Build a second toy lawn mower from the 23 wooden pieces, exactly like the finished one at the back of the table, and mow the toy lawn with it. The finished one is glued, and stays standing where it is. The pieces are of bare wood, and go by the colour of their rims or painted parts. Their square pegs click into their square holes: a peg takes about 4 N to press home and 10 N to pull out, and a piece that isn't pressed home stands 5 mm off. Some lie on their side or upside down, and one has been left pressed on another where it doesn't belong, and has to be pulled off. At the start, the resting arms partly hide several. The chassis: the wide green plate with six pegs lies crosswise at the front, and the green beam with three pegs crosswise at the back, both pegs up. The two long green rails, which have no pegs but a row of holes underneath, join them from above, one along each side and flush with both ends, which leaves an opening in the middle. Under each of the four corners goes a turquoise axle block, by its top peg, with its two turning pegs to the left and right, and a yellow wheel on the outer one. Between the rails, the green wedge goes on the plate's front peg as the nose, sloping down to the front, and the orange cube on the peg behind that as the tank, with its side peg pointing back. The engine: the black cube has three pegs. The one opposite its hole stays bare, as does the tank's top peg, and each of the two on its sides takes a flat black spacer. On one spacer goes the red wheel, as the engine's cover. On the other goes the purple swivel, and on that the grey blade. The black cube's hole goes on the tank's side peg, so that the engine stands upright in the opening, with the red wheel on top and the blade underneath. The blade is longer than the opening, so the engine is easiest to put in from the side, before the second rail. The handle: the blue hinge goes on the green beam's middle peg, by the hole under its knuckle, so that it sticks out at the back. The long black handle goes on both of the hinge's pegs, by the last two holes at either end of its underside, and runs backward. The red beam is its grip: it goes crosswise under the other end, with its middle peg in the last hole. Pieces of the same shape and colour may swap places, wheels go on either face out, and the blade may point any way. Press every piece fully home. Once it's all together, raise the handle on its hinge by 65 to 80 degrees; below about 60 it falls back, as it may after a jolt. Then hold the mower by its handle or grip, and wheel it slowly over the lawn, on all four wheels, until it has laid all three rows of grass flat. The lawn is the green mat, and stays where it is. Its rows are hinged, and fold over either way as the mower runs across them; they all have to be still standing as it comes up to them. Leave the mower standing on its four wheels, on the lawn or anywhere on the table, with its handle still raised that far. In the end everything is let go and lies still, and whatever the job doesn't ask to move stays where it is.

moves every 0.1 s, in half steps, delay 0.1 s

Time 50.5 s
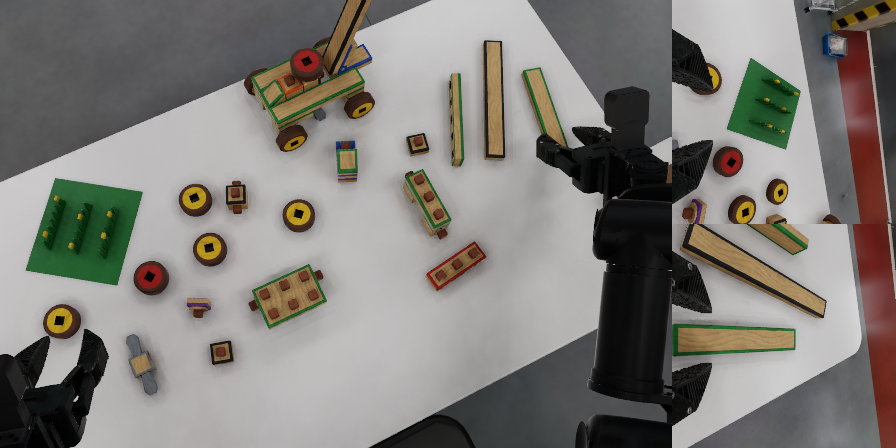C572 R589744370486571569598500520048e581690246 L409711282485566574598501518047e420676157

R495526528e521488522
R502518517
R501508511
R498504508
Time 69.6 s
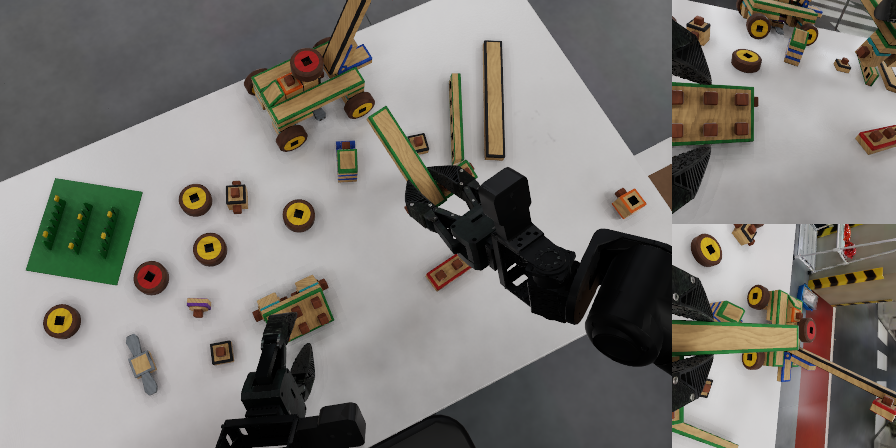C572 R527712338451550571582500557031e625668241 L484738290518561577530571436059e417676185

L503506513
L502504509
L501500504502500499460
L501498502500500498460
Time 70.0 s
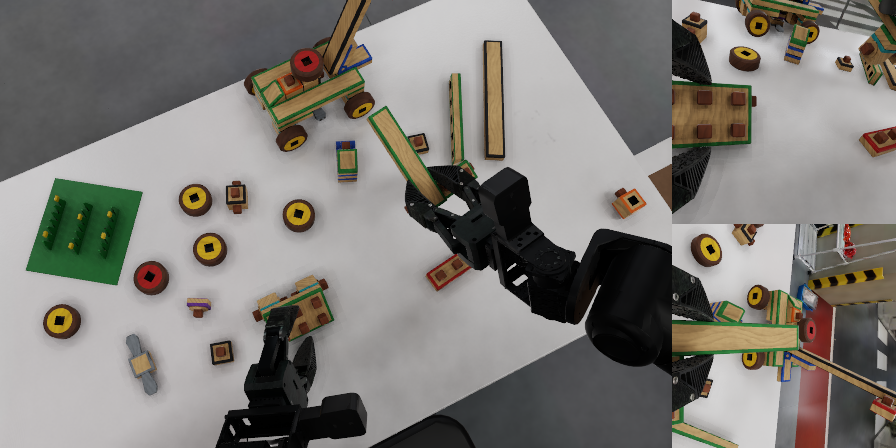C572 R527712338451550571582500557031e625668241 L484739292518561577530572437052e418676187

L500500500500500500460
L500502500500500500460
L499502498500500500460
L499502498500500500460
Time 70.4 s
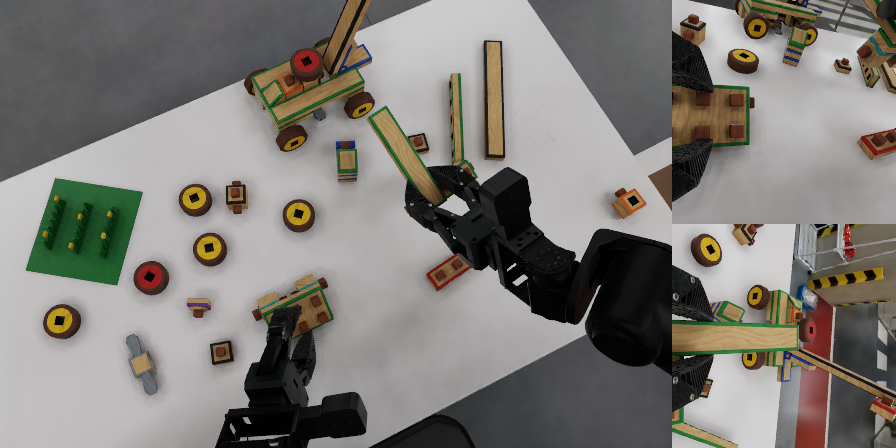C572 R527712338451550571582500557031e625668241 L484739293518560578530572437045e418676187

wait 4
L500476500494500499490
L500450500489500495490
L498444516473500485490
L494452531458500477490
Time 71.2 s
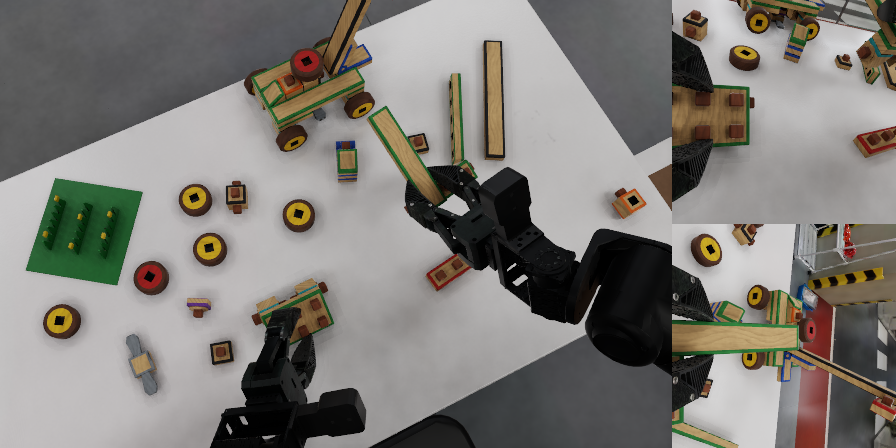C572 R527712338451550571582500557031e625668241 L485736290522570568533560427045e417673191

L483452549451498473490
L482456555445498471490
L477468556449498474490
L480478553453498475490
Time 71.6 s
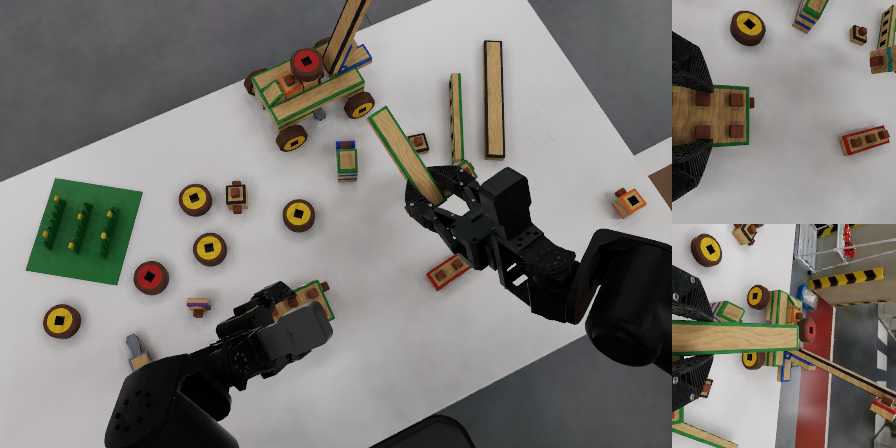C572 R527712338451550571582500557031e625668241 L483730296538586535541518411045e417668204

L487514534469498484490
L489538526486496492490
L499534504493500496490
L504512499
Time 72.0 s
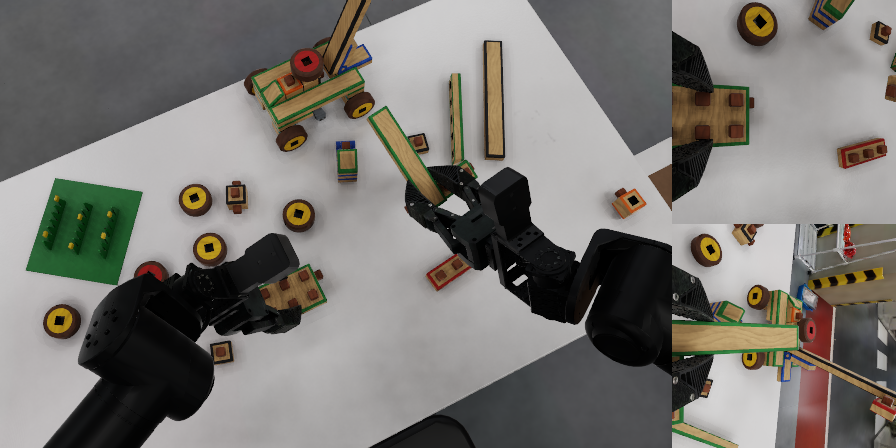C572 R527712338451550571582500557031e625668241 L481735300545587522543501410045e419665213

L504502499
L504502499
L504502499
L504502499
L504502499
L504502499
L504502499500500500516
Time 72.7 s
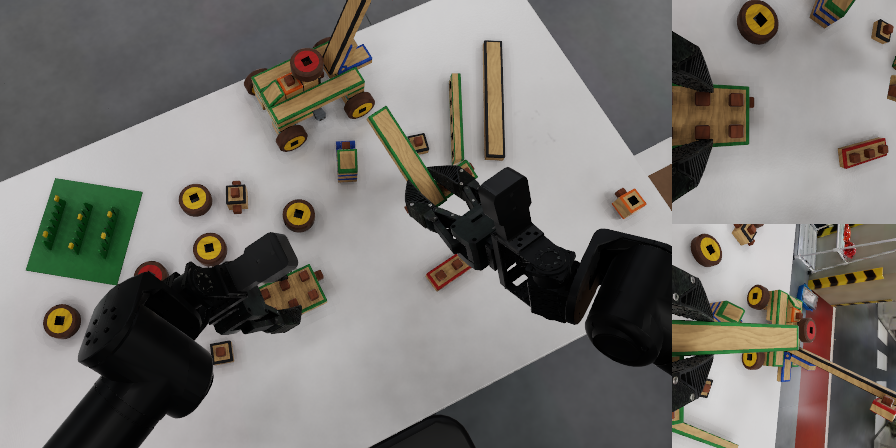C572 R527712338451550571582500557031e625668241 L481735300545586522543501410045e420665213

L504502499500500500516
L504502499500500500514
L501498502500500500507
L496488499
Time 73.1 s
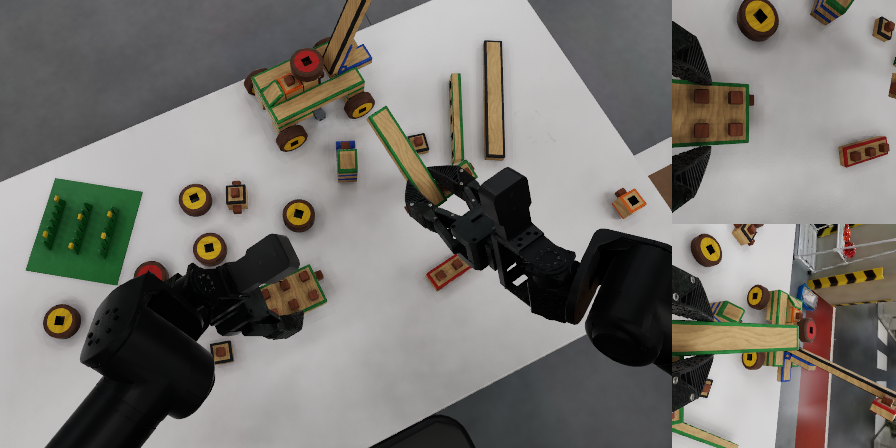C572 R527712338451550571582500557031e625668241 L481735300545587522543500410059e419665213

L490480498
L481460493
L471448491
L478462496
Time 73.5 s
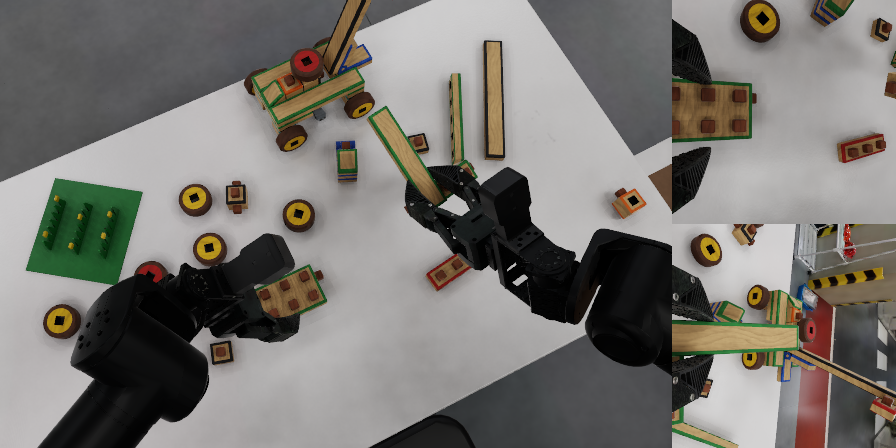C572 R527712338451550571582500557031e625668241 L478729298545587521543500410060e418663212

L491482502
L498496500
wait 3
R480506474496502499490 L471496482504500491500
R460510448495504497490 L445496463508500484500
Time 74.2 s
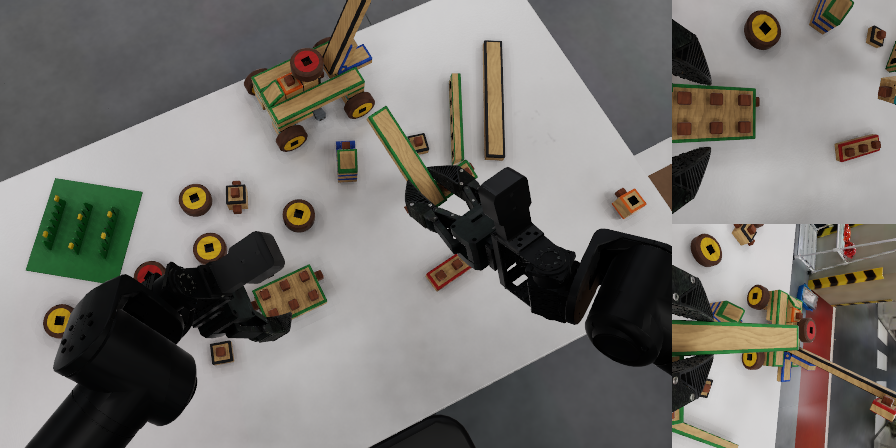C572 R526713337452551572583499556031e624670240 L477726297548585523542501409060e413662206

R432510419490504498490 L412502442510498476500
R423506408487504495490 L410498431514500469500
R411502397485504496490 L395502426514496469500
R405496395486506497490 L395506427512496468500
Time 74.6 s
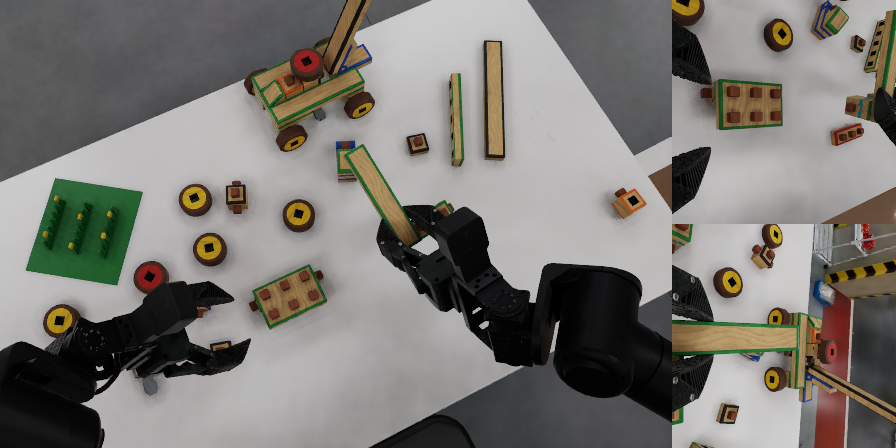C572 R514715319459559569586499552031e614678238 L459725285564570531542502409060e405660186

R402498390486506497490 L407508435511498474500
R399498387486504497490 L417508446507496479500
R401504388486504497490 L457506468503498488500
R401510388486504497490e381540442 L480508489
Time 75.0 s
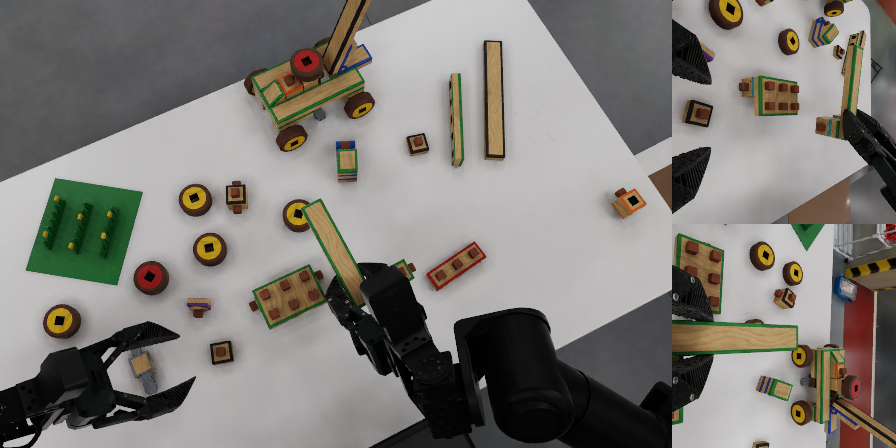C572 R497716298466567566589499546031e594689232 L444725275574558535543500410060e402658173

R411524395485504496490e394528440
R416534400485504496490
R445556432489504495490
R465570458490502498490
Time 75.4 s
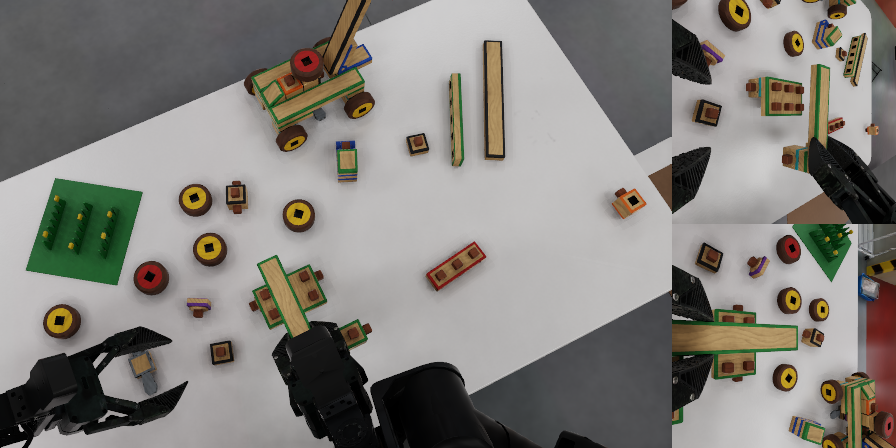C572 R482722281471573562590500543031e578694223 L444725275574558535543501410060e402658172

R492550483495500497490
R498520491
hold
hold
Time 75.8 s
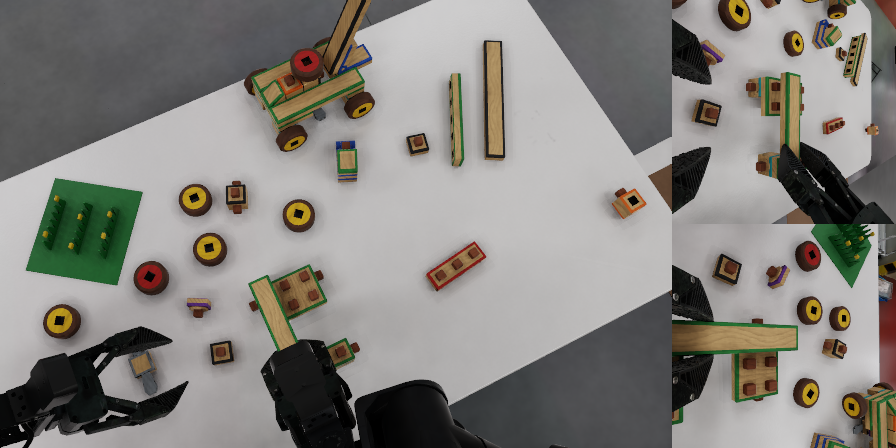C572 R481729279472575560591500542031e577694222 L444725275574558535543500410060e402658172

R500508498
R502516499499498498490
R504516499
R502514500
R500508500
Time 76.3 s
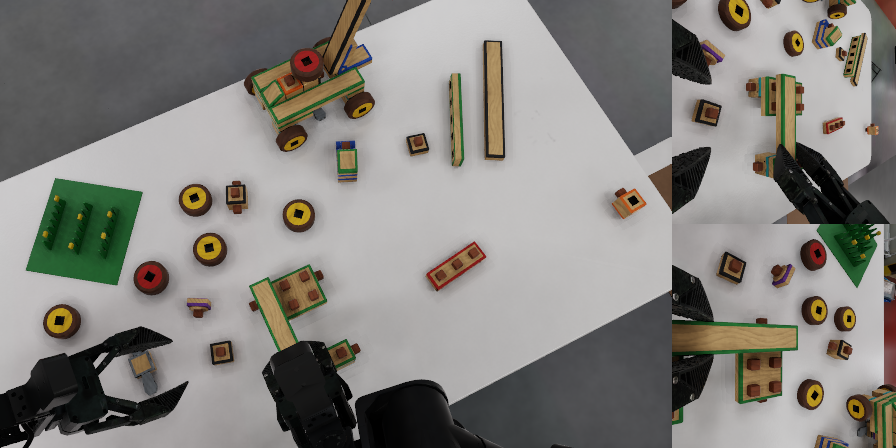C572 R481731279472576559590500543031e577694222 L444725275574558535543500410060e402658172

R502504500e507500512
Re505500512
hold
hold
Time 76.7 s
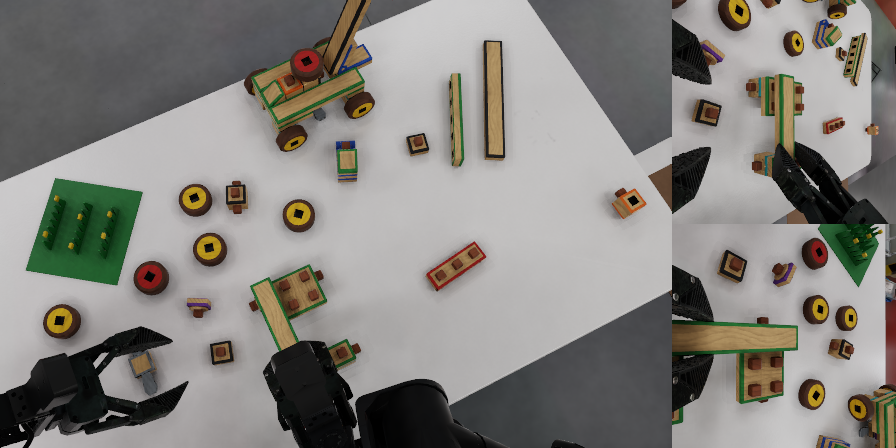C572 R481731279472576559590500543031e578694223 L444725275574558535543500410060e402658172

hold
R499504498
R499506498
R500506498
R502506500
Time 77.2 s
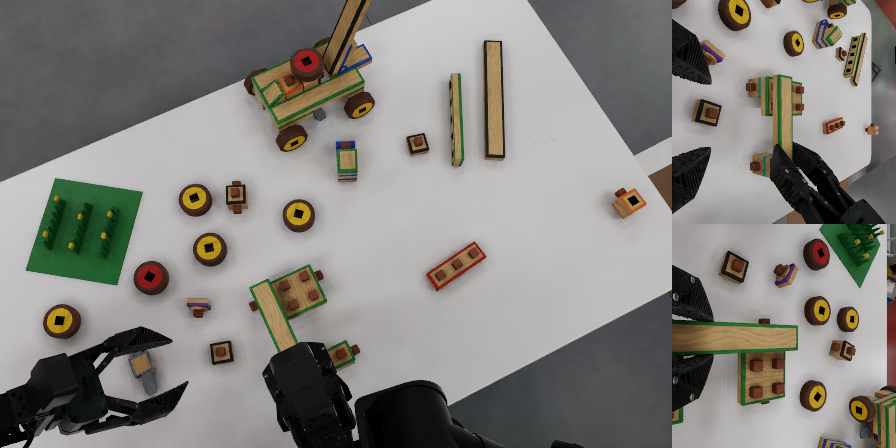C572 R481732279472576559590500543031e578694223 L444725275574558535543500410060e402658172

R502506500
R500506498e507500514
R500506498e508500517
R500506500
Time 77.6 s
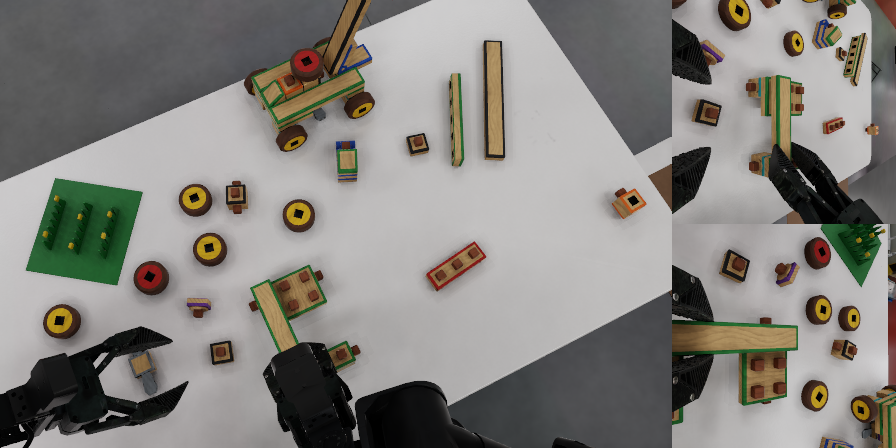C572 R481733279472576559590500543031e579694224 L444725275574558535543500410060e402658172

hold
hold
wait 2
R500502500500500500515
R500502500500500500515
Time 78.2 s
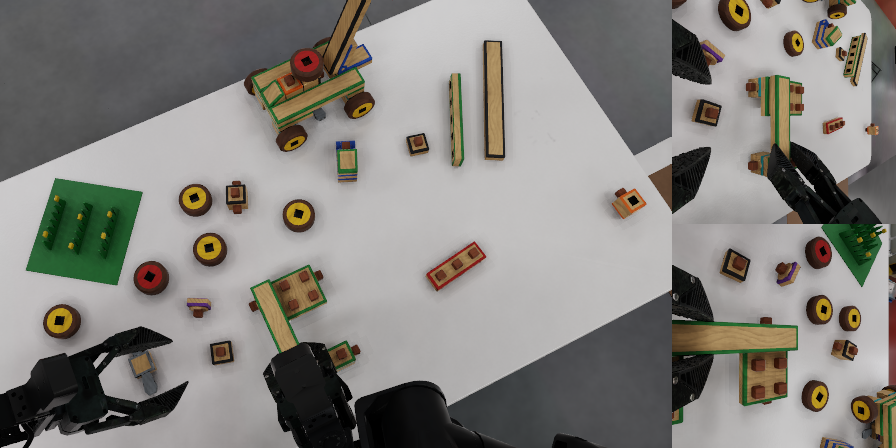C572 R481734279472575559590500543031e579694225 L444725275574558535543500410060e402658172

R500500500500500500514
R500498500500500500507
R503492495
R507484487
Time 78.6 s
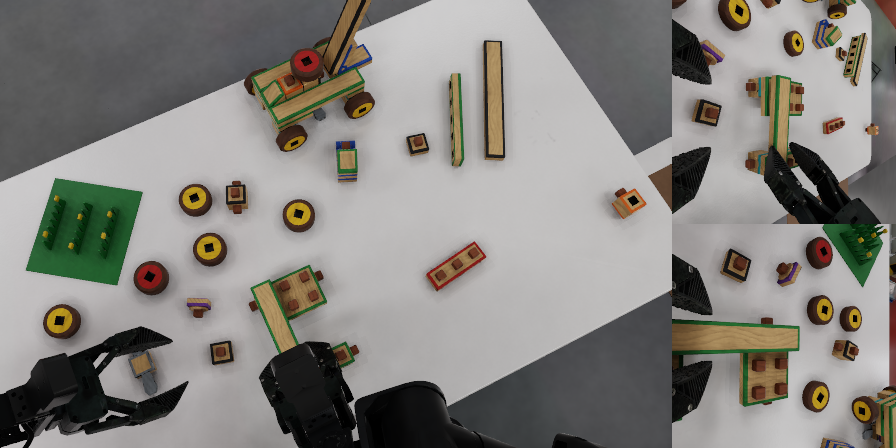C572 R482733279472575560590499543045e580694225 L444725275574558535543500410060e402658172

R511470474
R516458463
R509472473
R501490488
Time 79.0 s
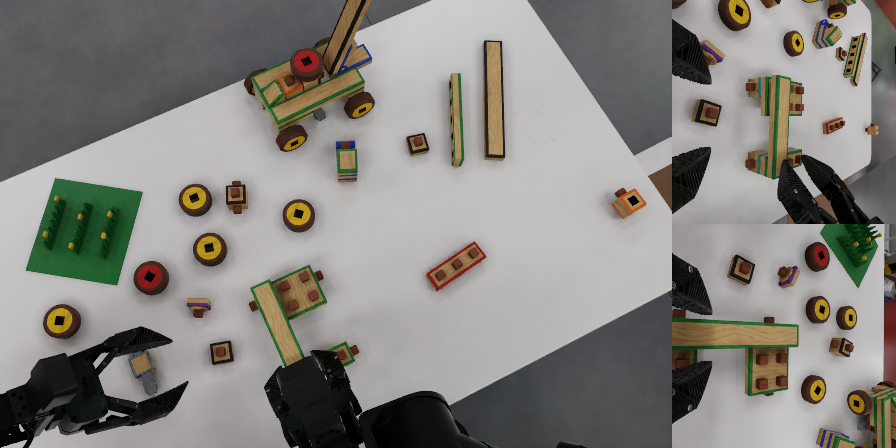C572 R484727274472575560590499543045e580694223 L444725275574558535543500410060e402658172

hold
hold
hold
R526500519503498503500 L528494522497506514460
R552498540507496504500 L553488543491512527460
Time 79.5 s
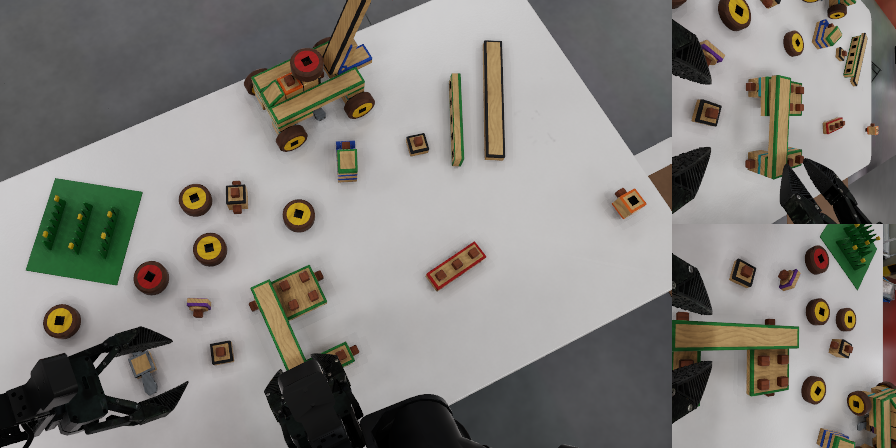C572 R485727274470575559590501544045e585692224 L445727275571562533542499409053e402658176

R583498563514496503500 L587458570493520533460
R594498570515494506500 L594450576490524541466
R610500580517492506500e639438521 L603454582489526543477
R616498586517492506500e641418516 L602466584491526543489
